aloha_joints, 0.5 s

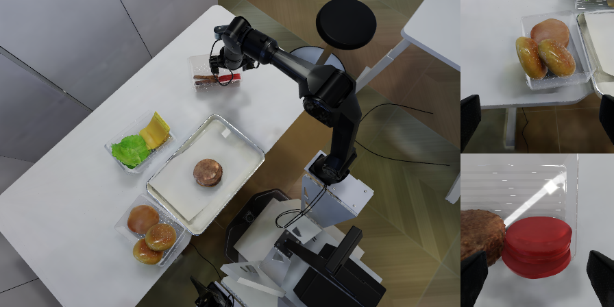R joints 2 117 -105 -8 68 42, 472 -295 114, 24 -15 -96, -61 -79 -3, 86. L joints -5 0 -27 4 68 -5, 95 289 168, 80 3 -61, 0 -100 -6, 100. Camera 161 42 759, 16 -18 -97, -73 -68 1
[-0.088, -0.005, -0.471, 0.063, 1.195, -0.092, 1.00, 0.033, 2.047, -1.833, -0.141, 1.190, 0.736, 0.86]

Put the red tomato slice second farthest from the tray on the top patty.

[-0.088, -0.005, -0.471, 0.063, 1.195, -0.092, 1.00, 0.023, 2.123, -1.874, -0.134, 1.205, 0.710, 0.83]
